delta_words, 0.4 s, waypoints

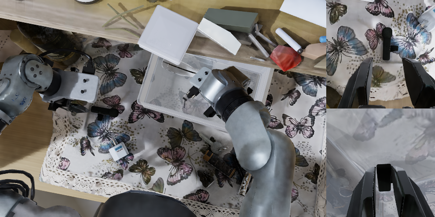R 141 810 113, 9 98 -16, 73 4 69, 16. L -159 746 131, 44 89 -15, -18 -7 -98, 35. Camera 832, 0 99 15, 100 0 0

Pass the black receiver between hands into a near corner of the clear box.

R right 8 down 5 away 5 tipaway 1 tipright 2 open 22 L right 0 open 1
